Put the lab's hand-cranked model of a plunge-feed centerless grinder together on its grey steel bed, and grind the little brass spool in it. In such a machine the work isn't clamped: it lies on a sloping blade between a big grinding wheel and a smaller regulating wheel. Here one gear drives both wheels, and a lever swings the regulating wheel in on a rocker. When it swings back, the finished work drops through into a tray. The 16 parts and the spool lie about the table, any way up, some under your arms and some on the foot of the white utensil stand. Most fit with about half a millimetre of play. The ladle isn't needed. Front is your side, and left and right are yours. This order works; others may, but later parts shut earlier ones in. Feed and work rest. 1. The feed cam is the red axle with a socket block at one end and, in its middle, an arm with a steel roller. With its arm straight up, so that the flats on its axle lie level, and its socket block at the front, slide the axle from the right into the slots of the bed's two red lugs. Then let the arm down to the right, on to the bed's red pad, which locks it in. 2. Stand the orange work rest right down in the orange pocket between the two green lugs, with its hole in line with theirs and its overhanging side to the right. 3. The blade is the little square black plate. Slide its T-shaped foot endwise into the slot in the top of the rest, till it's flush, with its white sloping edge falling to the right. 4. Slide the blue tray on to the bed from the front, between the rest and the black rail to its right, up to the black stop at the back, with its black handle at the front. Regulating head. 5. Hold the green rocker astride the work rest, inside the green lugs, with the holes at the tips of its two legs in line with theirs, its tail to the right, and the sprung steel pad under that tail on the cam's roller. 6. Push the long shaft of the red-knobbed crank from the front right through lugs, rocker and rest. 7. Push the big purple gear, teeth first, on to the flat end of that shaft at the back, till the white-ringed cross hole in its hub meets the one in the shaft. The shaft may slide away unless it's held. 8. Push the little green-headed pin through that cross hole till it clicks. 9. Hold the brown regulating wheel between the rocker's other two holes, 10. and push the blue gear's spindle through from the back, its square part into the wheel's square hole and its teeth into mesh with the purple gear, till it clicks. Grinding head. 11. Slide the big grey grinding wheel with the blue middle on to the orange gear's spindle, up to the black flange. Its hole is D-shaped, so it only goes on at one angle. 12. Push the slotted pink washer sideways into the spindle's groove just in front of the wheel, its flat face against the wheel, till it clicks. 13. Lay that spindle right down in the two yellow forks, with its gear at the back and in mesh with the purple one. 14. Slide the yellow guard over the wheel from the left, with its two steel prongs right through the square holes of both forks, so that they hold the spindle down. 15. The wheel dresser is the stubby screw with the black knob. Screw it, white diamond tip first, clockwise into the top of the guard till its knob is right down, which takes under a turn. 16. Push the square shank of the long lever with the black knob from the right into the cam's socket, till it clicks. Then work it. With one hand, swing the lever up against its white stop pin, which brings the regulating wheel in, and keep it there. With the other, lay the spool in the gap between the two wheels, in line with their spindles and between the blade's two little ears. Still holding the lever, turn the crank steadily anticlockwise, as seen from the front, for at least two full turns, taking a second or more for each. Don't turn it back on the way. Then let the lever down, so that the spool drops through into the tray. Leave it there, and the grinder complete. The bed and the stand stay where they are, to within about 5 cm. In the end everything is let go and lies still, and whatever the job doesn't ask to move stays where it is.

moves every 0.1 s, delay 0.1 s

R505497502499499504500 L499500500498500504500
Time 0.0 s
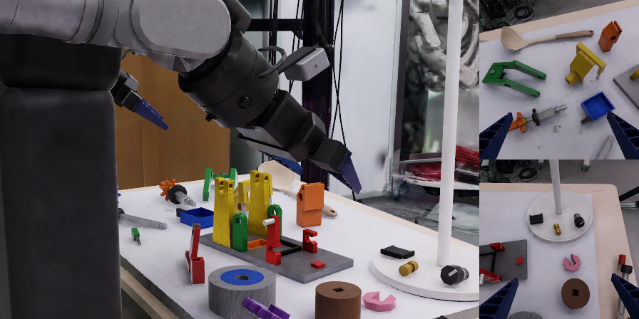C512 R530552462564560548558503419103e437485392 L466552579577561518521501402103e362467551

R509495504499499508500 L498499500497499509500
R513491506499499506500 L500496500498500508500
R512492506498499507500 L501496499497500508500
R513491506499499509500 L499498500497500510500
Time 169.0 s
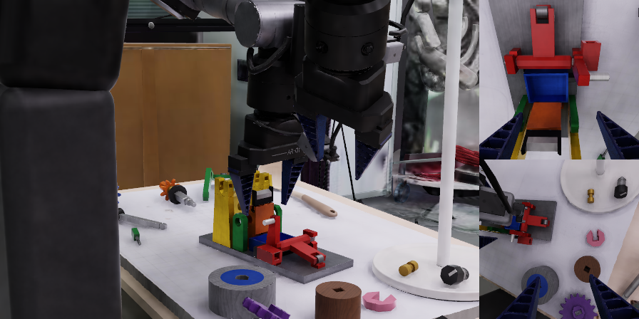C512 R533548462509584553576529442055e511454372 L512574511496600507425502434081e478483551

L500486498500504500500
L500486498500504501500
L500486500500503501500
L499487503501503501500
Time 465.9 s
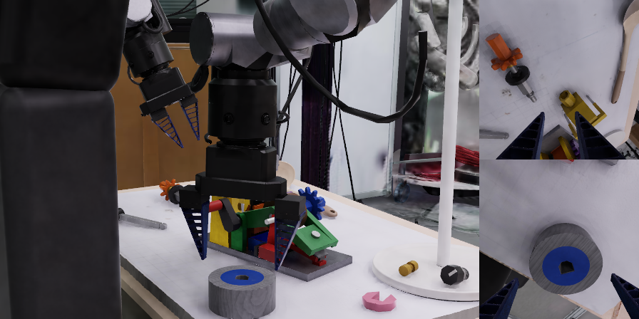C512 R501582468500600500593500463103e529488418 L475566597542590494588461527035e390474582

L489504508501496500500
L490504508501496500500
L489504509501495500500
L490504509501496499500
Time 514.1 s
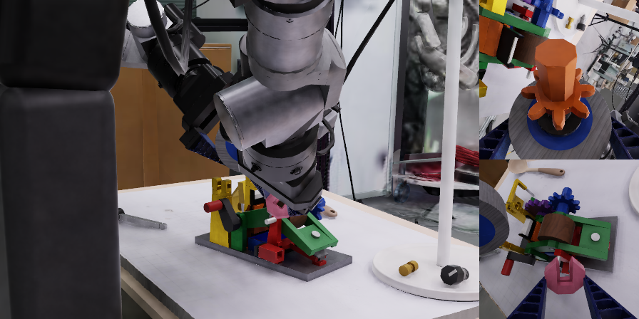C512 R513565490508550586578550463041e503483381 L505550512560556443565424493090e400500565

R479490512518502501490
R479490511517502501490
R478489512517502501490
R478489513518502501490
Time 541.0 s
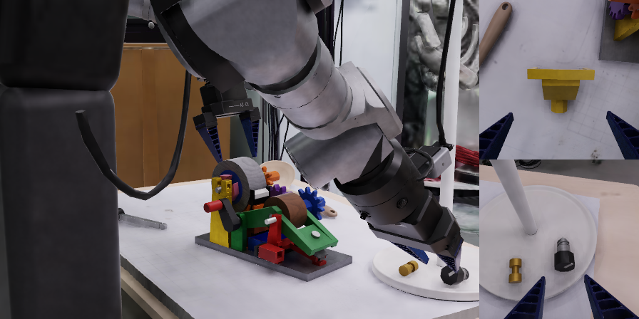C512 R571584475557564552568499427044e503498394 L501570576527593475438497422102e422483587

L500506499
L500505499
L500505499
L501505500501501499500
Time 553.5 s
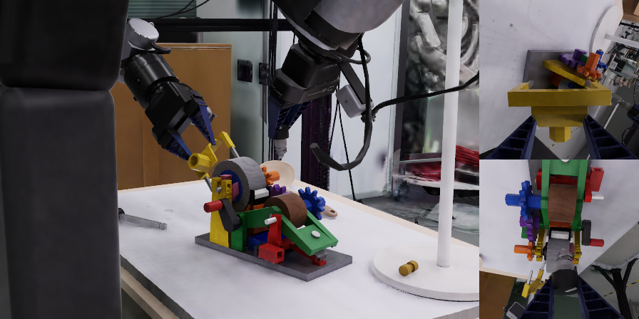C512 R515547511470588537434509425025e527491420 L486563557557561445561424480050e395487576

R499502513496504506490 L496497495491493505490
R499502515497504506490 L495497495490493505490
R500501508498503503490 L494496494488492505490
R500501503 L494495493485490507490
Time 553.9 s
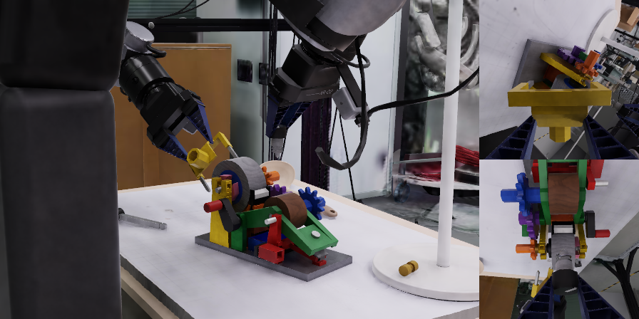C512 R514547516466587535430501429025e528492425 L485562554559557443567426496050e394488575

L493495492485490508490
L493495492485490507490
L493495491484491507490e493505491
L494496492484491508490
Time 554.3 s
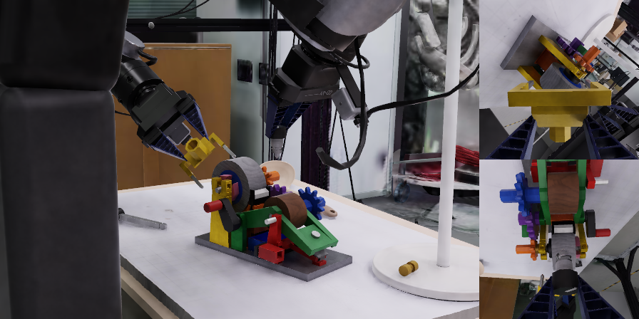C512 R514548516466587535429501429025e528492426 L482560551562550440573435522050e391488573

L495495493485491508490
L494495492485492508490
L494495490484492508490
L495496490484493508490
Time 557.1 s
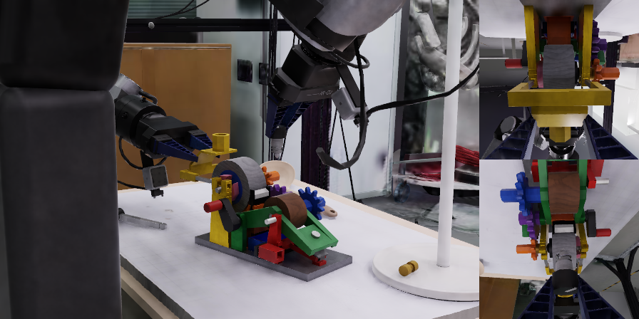C512 R514548516466587535429501429025e528492426 L488562542569526432570501571050e401499566

hold
L501500499
hold
L502499498
L502499497
L502499497
L502499497
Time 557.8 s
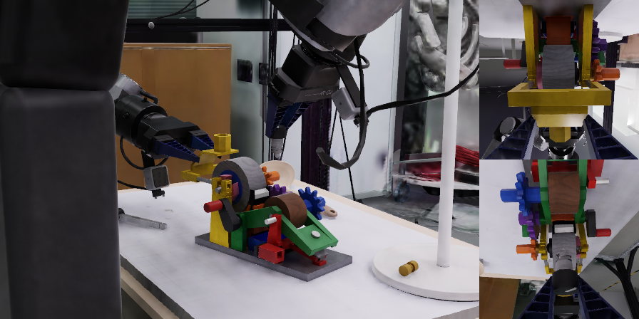C512 R514548516466587535429501429025e528492426 L489562541569526432570501571050e401499566

L502499497
L502499497
L503500497
L503500496
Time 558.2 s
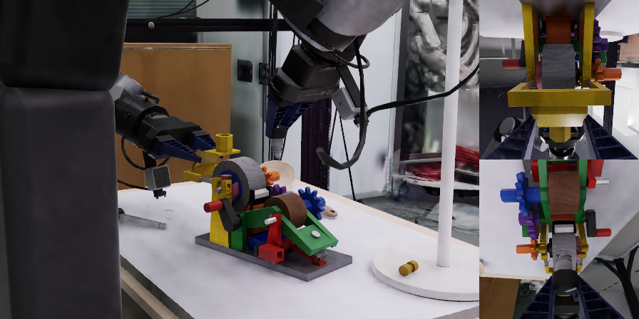C512 R514548516466587535429501429025e528492426 L489561540569526432570501571050e401500566

L503500497
L502500497
hold
hold
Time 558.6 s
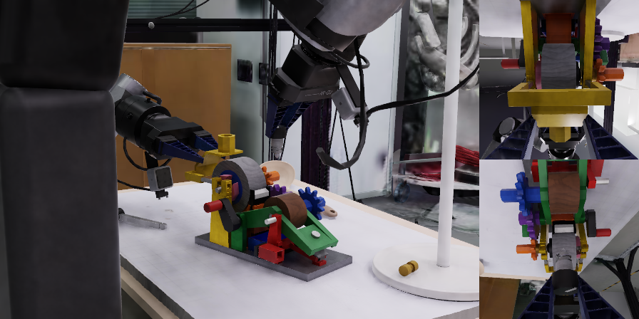C512 R514548516466587535429501429025e528492426 L490561539568526432570500571050e402500566

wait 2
L500500500
L501500500
L502500499
L503500497
L504500496501499499490
L504500496
L504500497
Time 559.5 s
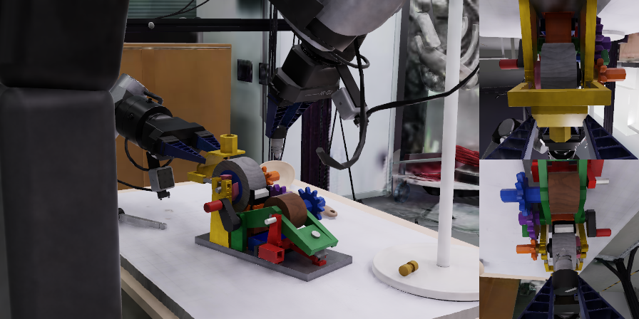C512 R514548516466587535429501429025e528492426 L491561538569526433570500571050e401500565

L503500498
L503500498
L503500498
L503500497
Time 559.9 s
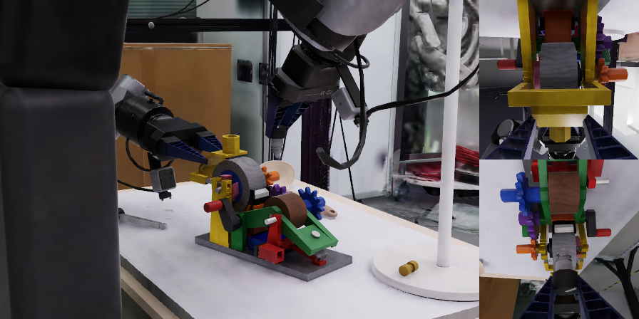C512 R514548516466587535429501429025e528492426 L492561537569526433570500572050e401501565

L503500498
L504500497
L504500497
L503500497
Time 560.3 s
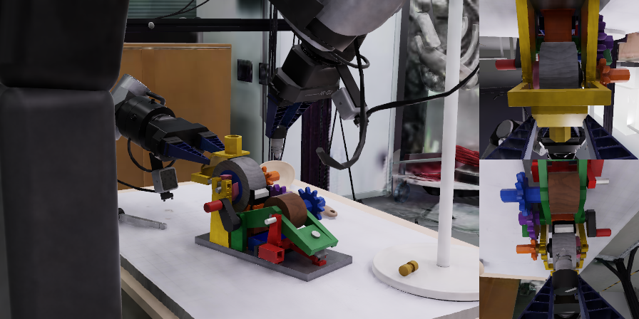C512 R514548516466587535429501429025e528492426 L493561536569526433570500572050e401501565

L504500497
L504500497
L504500497
L503500498
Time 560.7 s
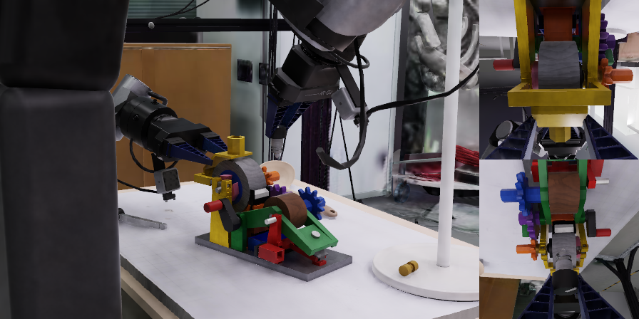C512 R514548516466587535429501429025e528492426 L494561535569526433570500572050e402501564

L504500497
L504500497
L503500498
hold
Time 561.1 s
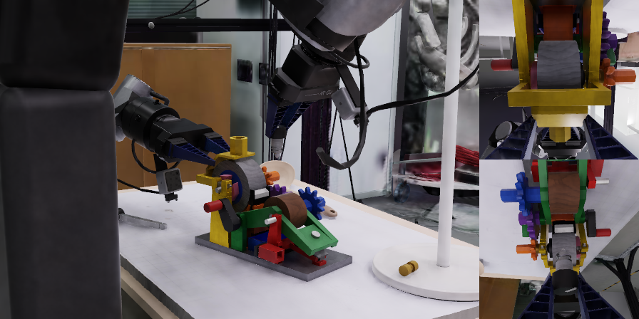C512 R514548516466587535429501429025e528492426 L495561534569526433570500572050e402501564

hold
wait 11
L501500500500500500517
L501500500500500500517
L501500499500500500515
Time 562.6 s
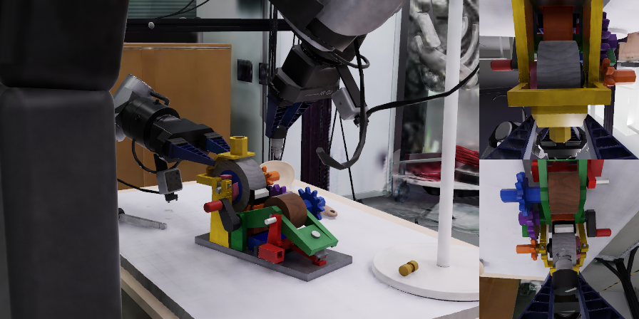C512 R514548516466587535429501429025e528492426 L496561534569526433570500572057e402501564

hold
hold
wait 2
L496498504500500501500
L492497508500500502500
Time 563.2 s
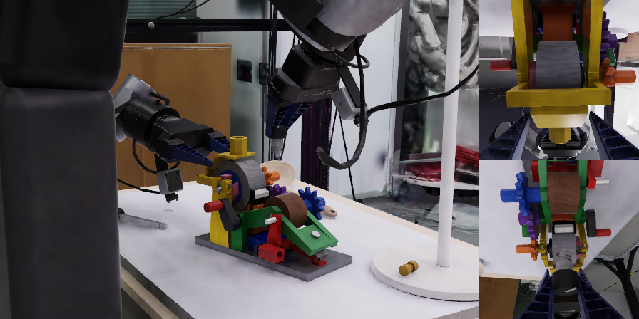C512 R514548516466587535429501429025e528492426 L496561534569526433570500572065e402501565

L489497512501500503500
L489496512501500503500
L492496510
R496496503 L495495507501499503500
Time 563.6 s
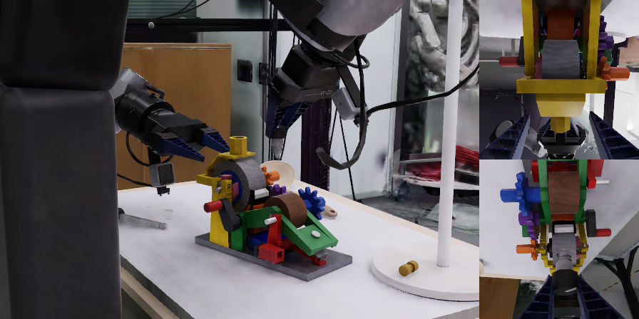C512 R514548516466587535429501429025e528492427 L492560538568529433570502572065e399498567

R493493507 L496493505502499506500
R491491509 L496493503503500506500
R491491508 L496493501502501506500
R491491508 L496493501502500506500
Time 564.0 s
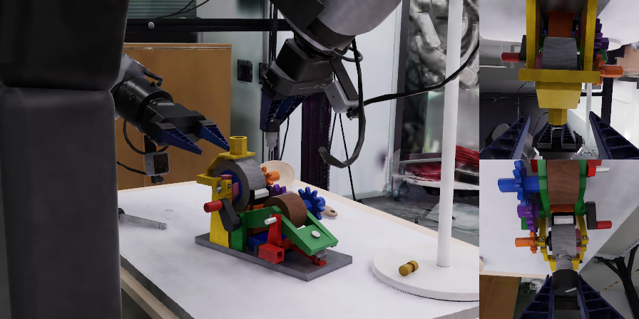C512 R512545519466587535429500430025e528492428 L491558539566536434569506572065e396493570

R491492509 L497493502502500506500
R491492509 L497493500502500505500
R491492508 L498494500502500504500
R491492509 L498494499502500505500
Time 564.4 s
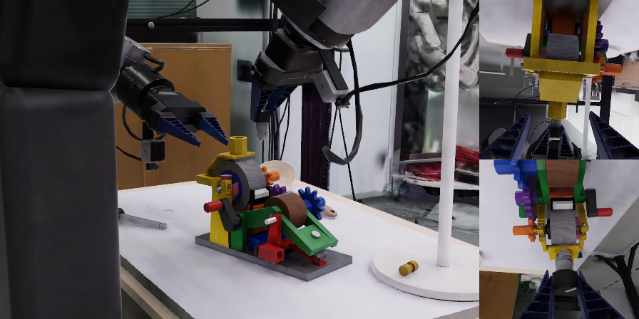C512 R508541523466587535429500429025e528491432 L490555539563543436567510573065e393487575

R491492509 L498494500502500505500
R491491509 L498493499502500504500
R491492508499499500490 L498494499502500504500
R490492509 L498494499502500504500
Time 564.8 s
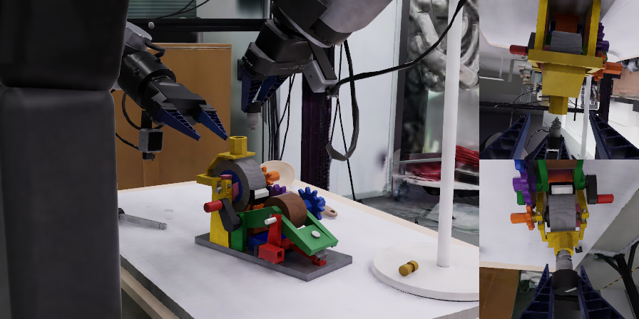C512 R504538526466587534429500429025e529491435 L490552539561549437566513574065e393483578

R491492509 L499494500502500504500
R493500507 L500490500503499507500
R494508506 L499487500504498510500
R494512505 L499484498504499510500
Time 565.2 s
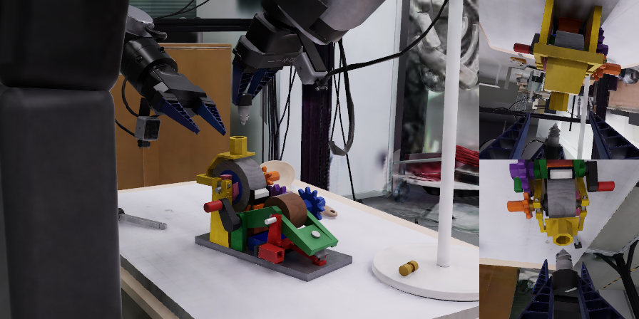C512 R501537529466588534430500429025e528491439 L489550540557556440563517576065e393475583

R495509503 L499488497503500507500
R497504501 L500489498503500506500
L499489499504499508500
L500487499504499507500
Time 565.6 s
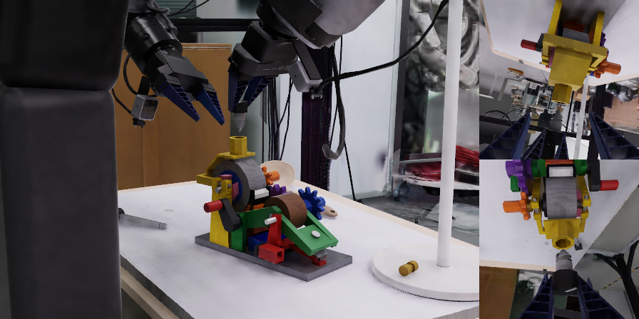C512 R500540530466588534430500429025e527492440 L489545539551566444558522578065e398464590

L500488498503499506500
L499492499503500505500
L500493499503500504500
L500493500503499505500
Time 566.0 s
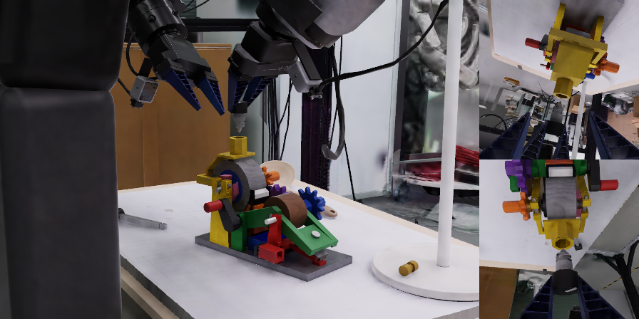C512 R499540530466588534430500429025e527492440 L489541539545572448555524580065e402455593

L500492500502499504500
L499493500502499504500
L499495500503499504500
L499494500502500503500
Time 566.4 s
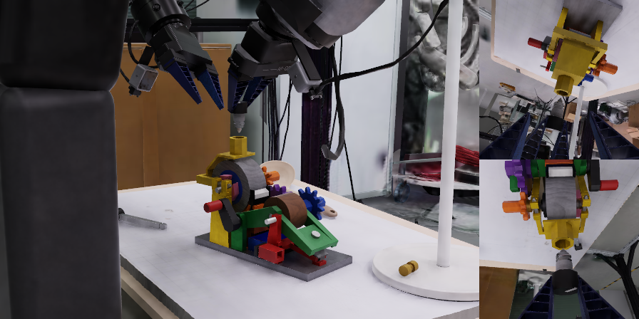C512 R499540530465588534430500429025e527492440 L489538538541577451551525583065e405451595

L499495500502500503500
L500495501502499504500
L500496500
L500496501502500502500
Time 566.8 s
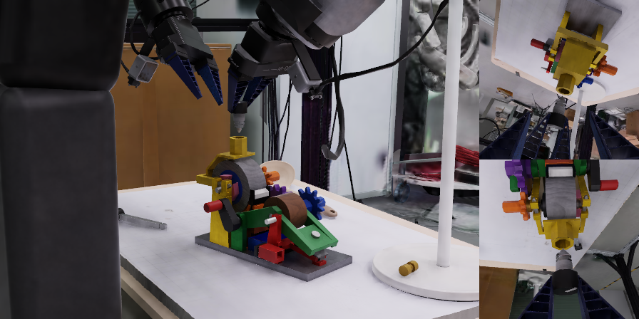C512 R499540530465588534430500429025e527492440 L489537538538579453549526583065e406449595

L500496502502499503500
L501494501502499502500
L500495501503499502500
L500495501503500503500
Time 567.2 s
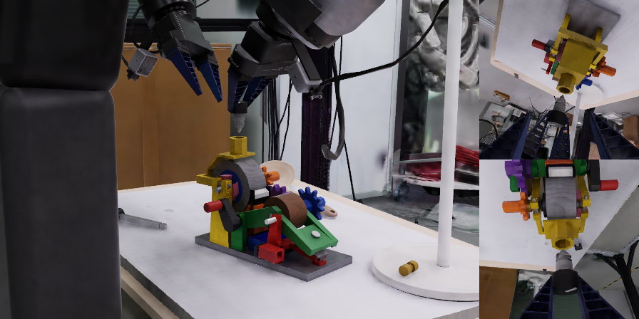C512 R499540530465588534430500429025e527492440 L488535538536582455547526585065e407449595

L501494501502500503500
L502494501501499503500
L501496500
L501498500
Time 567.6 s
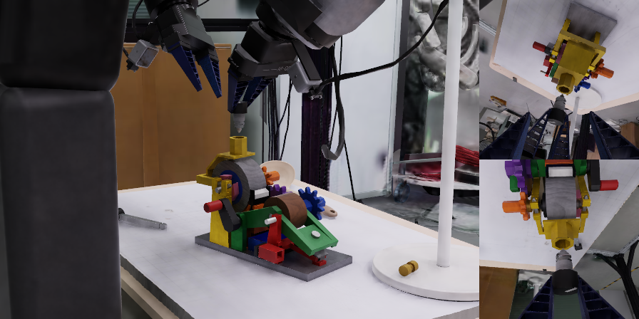C512 R499540530465588534430500429025e527492440 L488533538533584457545526586065e409448596

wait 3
R500501500
R500502500
R500503501500500499490
R499504501
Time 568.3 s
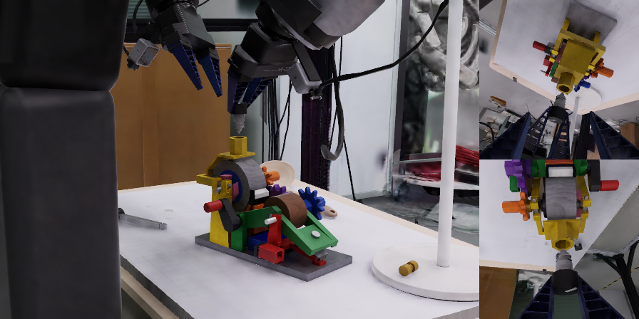C512 R500541531466588534430500429026e527492440 L489533538533584457545526586065e409448596

R499504500
R499505500
R500506500
R500505500
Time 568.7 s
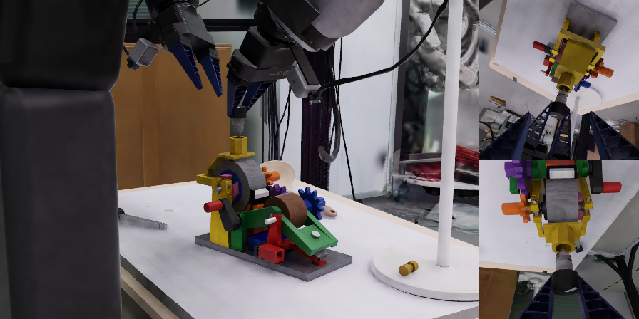C512 R499542531466588534430501429026e527493440 L489533538533584457545526586065e409448596

R501505500
R500503500
hold
hold
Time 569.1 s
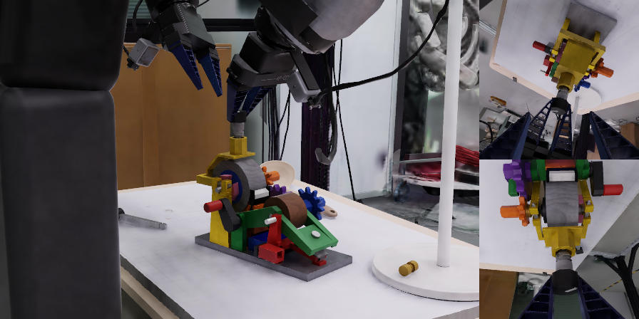C512 R499544531466588534430501429026e526493440 L489533538533584457545526586065e409448596

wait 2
R500501500499500500490
R500502500
R500502501
R500501500
R499501500
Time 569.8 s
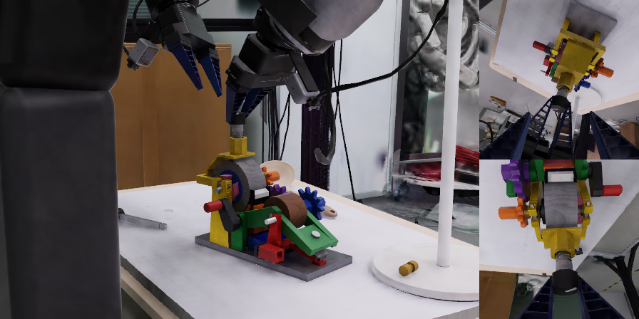C512 R499544531466588533430500429026e526493441 L489533538533584457545526586065e409448596

R500501499
R501501498
R502501498
R503501498
R503501499
R503502500
R502502501
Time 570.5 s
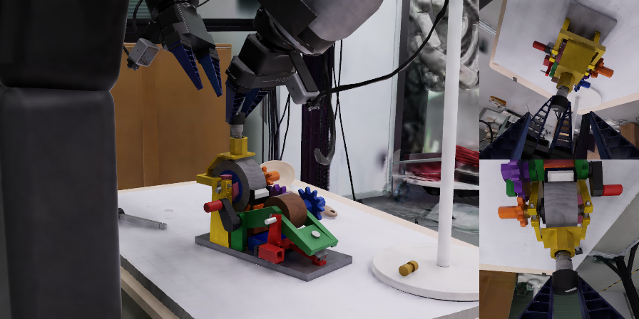C512 R499544531466588533430500429026e526494440 L489533538533584457545526586065e409448596

R502502501
R501502499
R500502499
R501502498
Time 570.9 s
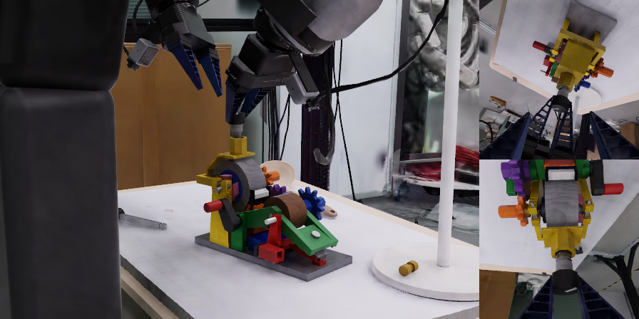C512 R499544531466588533430500429026e526494441 L489533538533584457545526586065e409448596

R501503497
R501503498
R502503498
R502503498
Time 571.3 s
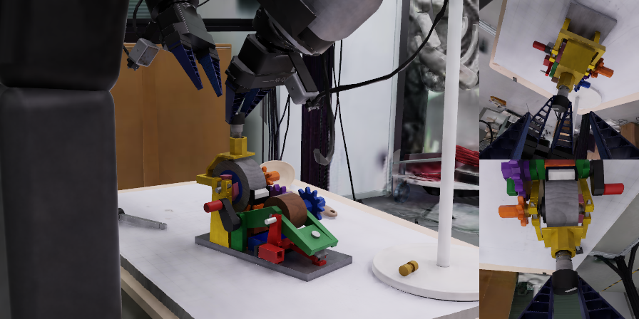C512 R499544531466588534430500429026e526494441 L489533538533584457545526586065e409448596

R502503498
R502503498
R502503498
R502503498
R502503498
R502503498
R502503498
R502503498
R502503498
R502503498
R502503498
R502503498
R502501498
R503499497
R503500498
R502501500
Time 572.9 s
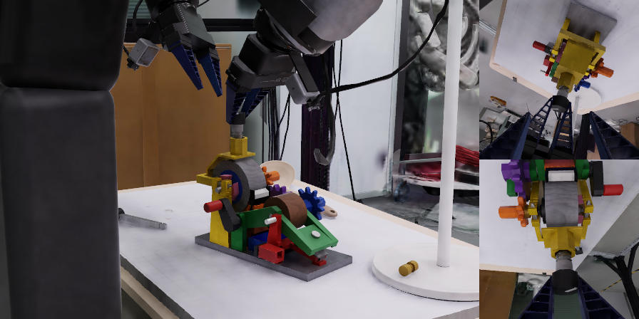C512 R499544531466588533430500429026e526494440 L489533538533584457545526586065e409448596

R501501500
R500501499
R501501497
R501501497
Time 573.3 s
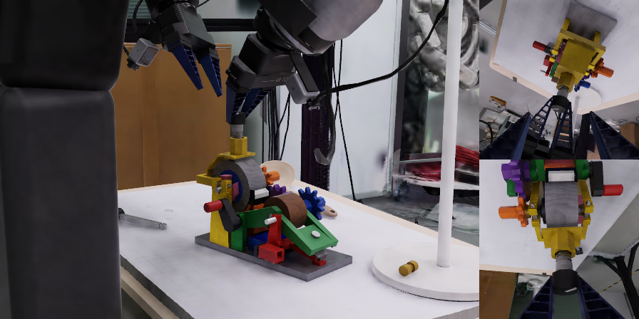C512 R499544531466588533430500429026e526493441 L489533538533584457545526586065e409448596

R503502497
R504502498
R504502499
R504502500
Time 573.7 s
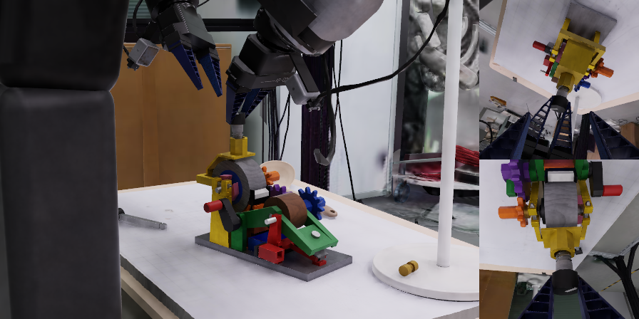C512 R499544531466588534430500428026e526494440 L489533538533584457545526586065e409448596

R503502501
R502502501
R501503499
R500503498
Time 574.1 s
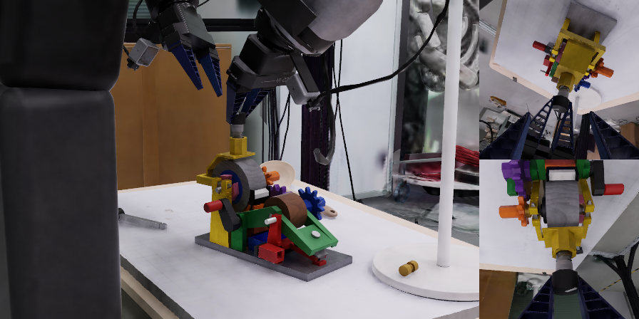C512 R499544531466588534430500428026e526494441 L489533538533584457545526586065e409448596

R500503497
R500503496
R501503496
R502503497
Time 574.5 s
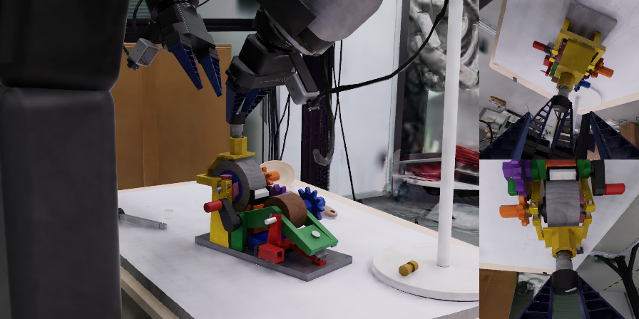C512 R499544531466588534430501429026e526494440 L489533538533584457545526586065e409448596

R502503497
R502503497
R502503497
R502503497
R502503497
R502503497
R502503497
R502503497
R502503497
R502503497
R502503497
R502503497
R502503497
R502503497
R502502497
R502501497
R502500497
R501498498
R501497499
R502497500
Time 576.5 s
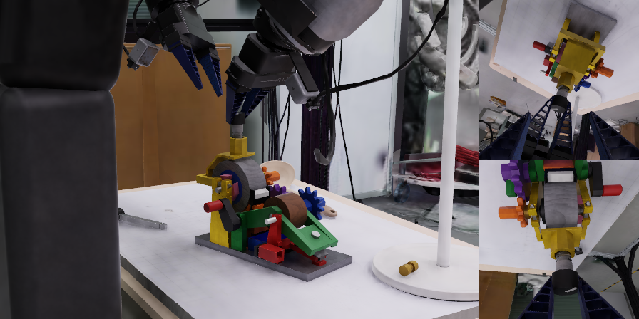C512 R499544531466588533430500429026e526493440 L489533538533584457545526586065e409448596

R502499500
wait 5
R502500499
R501501500
R500502501
R499501500
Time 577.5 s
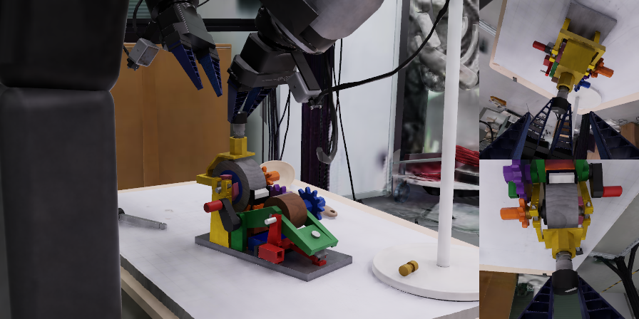C512 R500544531466588533430500429026e526493440 L489533538533584457545526586065e409448596

hold
R499501499
R499501498
R500501499
R500501500
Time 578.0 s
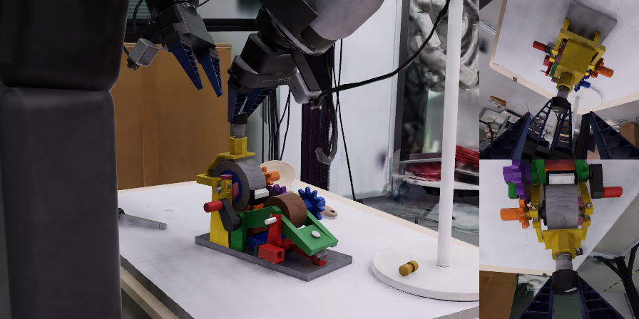C512 R500544530466588533430500429026e526493440 L489533538533584457545526586065e409448596

R501501500
R500501501
hold
R499501502
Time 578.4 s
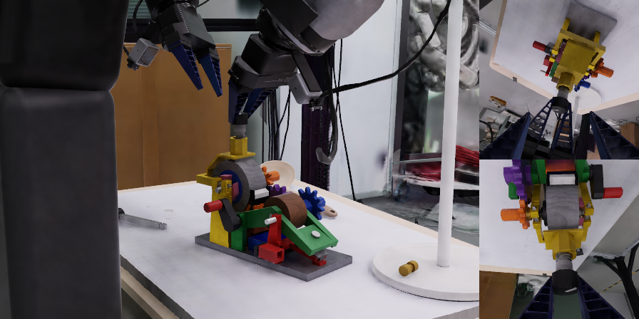C512 R500544530466588533430500429026e526493440 L489533538533584457545526586065e409448596

R498502501
R498502500
R498502499
R498502498
R499502498
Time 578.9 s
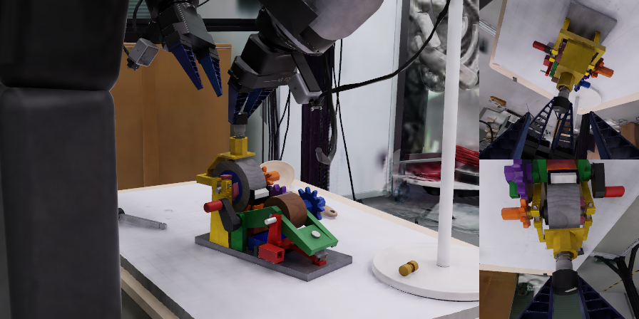C512 R500544531466588533430500429026e526493440 L489533538533584457545526586065e409448596

R500502498
R500502498
R500502499
R500502499
R500502499
R500502498
R500502498
R500502499
R500502499
R500502499
R500502499
R500502498
R500502498
R500502499
R500501498
R500499498500500500490
R500499498
R499498498
R498499499
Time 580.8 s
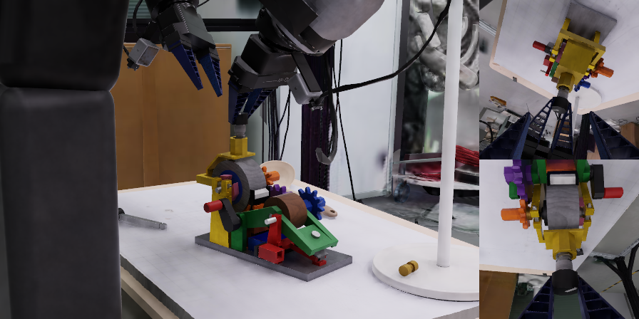C512 R500544530466588533430500429026e526493440 L489533538533584457545526586065e409448596

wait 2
R499501500
hold
R499502500
R499502500
R499503500
